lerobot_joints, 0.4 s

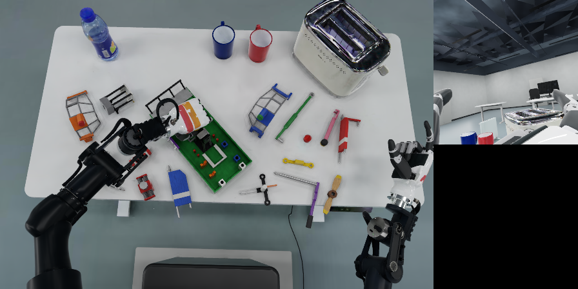R joints 1 -13 102 78 -39 -4 12, 463 -467 256, 78 35 52, 48 -86 -15, 105, tips -6 68 201, -8 195 210, -16 119 145, -37 123 145, -55 128 144. L joints -63 16 -18 -55 126 -6 -19, 510 59 94, 6 -7 -100, 61 -78 10, 21, tips -16 123 184, -11 173 184, 1 134 131, 21 141 129, 39 150 128. Camera 182 -12 1023, 29 1 -96, 4 -100 0
{"right_j1.pos": 0.9, "right_j2.pos": -13.4, "right_j3.pos": 101.8, "right_j4.pos": 78.4, "right_j5.pos": -38.8, "right_j6.pos": -3.9, "right_j7.pos": 11.9, "right_grip.pos": 100, "right_thumb_x.pos": -5.7, "right_thumb_y.pos": 67.6, "right_thumb_z.pos": 200.7, "right_index_x.pos": -7.8, "right_index_y.pos": 195.1, "right_index_z.pos": 210.2, "right_middle_x.pos": -16.1, "right_middle_y.pos": 119.1, "right_middle_z.pos": 144.9, "right_ring_x.pos": -36.5, "right_ring_y.pos": 123.4, "right_ring_z.pos": 144.8, "right_little_x.pos": -55.0, "right_little_y.pos": 128.1, "right_little_z.pos": 144.2, "left_j1.pos": -63.5, "left_j2.pos": 16.0, "left_j3.pos": -18.0, "left_j4.pos": -55.1, "left_j5.pos": 125.9, "left_j6.pos": -6.4, "left_j7.pos": -18.9, "left_grip.pos": 22, "left_thumb_x.pos": -16.3, "left_thumb_y.pos": 123.0, "left_thumb_z.pos": 183.9, "left_index_x.pos": -10.8, "left_index_y.pos": 172.8, "left_index_z.pos": 183.7, "left_middle_x.pos": 1.1, "left_middle_y.pos": 134.2, "left_middle_z.pos": 130.9, "left_ring_x.pos": 20.6, "left_ring_y.pos": 141.0, "left_ring_z.pos": 129.4, "left_little_x.pos": 38.6, "left_little_y.pos": 150.0, "left_little_z.pos": 128.4}

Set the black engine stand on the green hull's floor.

{"right_j1.pos": 0.9, "right_j2.pos": -13.4, "right_j3.pos": 101.8, "right_j4.pos": 78.4, "right_j5.pos": -38.8, "right_j6.pos": -3.9, "right_j7.pos": 11.9, "right_grip.pos": 99, "right_thumb_x.pos": -5.7, "right_thumb_y.pos": 67.6, "right_thumb_z.pos": 200.7, "right_index_x.pos": -7.8, "right_index_y.pos": 195.1, "right_index_z.pos": 210.2, "right_middle_x.pos": -16.1, "right_middle_y.pos": 119.1, "right_middle_z.pos": 144.8, "right_ring_x.pos": -36.5, "right_ring_y.pos": 123.4, "right_ring_z.pos": 144.8, "right_little_x.pos": -55.0, "right_little_y.pos": 128.1, "right_little_z.pos": 144.2, "left_j1.pos": -63.0, "left_j2.pos": 16.5, "left_j3.pos": -18.0, "left_j4.pos": -57.5, "left_j5.pos": 125.8, "left_j6.pos": -7.4, "left_j7.pos": -17.2, "left_grip.pos": 0, "left_thumb_x.pos": -16.2, "left_thumb_y.pos": 122.9, "left_thumb_z.pos": 183.9, "left_index_x.pos": -10.7, "left_index_y.pos": 172.3, "left_index_z.pos": 183.5, "left_middle_x.pos": 1.1, "left_middle_y.pos": 134.2, "left_middle_z.pos": 130.9, "left_ring_x.pos": 20.6, "left_ring_y.pos": 141.0, "left_ring_z.pos": 129.4, "left_little_x.pos": 38.6, "left_little_y.pos": 150.0, "left_little_z.pos": 128.4}
